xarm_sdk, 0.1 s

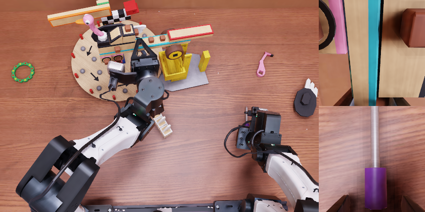R 245 -284 20, 44 -8 -90, -16 -99 1, 45. L 441 56 252, 99 16 -1, 3 -9 100, 27. Camera 48 24 895, 32 -2 -95, -3 -100 1
right.set_servo_cartesian([244.6, -284.3, 20.2, 179.6, -26.3, -9.0])
right.set_gripper_position(417)
left.set_servo_cartesian([440.7, 55.7, 251.7, 90.8, -5.1, 99.0])
left.set_gripper_position(248)

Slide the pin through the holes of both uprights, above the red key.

right.set_servo_cartesian([256.6, -285.2, 20.1, 179.6, -27.4, -9.0])
right.set_gripper_position(426)
left.set_servo_cartesian([440.8, 55.9, 251.8, 90.8, -5.1, 99.0])
left.set_gripper_position(0)
